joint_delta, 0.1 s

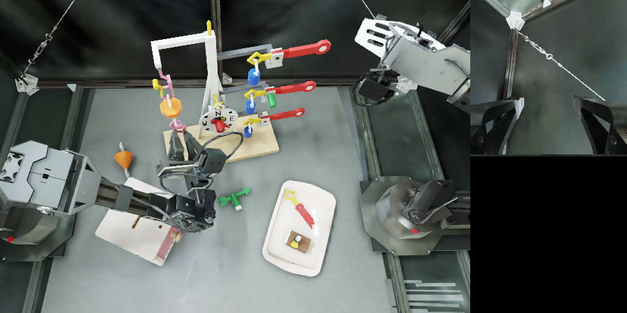R joints -43 -25 24 125 -81 82, 308 -384 330, 72 -41 -55, 49 87 0, 62. L joints -5 36 8 77 104 -102, 173 90 142, 97 25 2, -22 80 56, 17. Camera -196 -27 821, 42 -2 -91, -2 -100 1

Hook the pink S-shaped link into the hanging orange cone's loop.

R500500500500500500501 L496492511502499531486
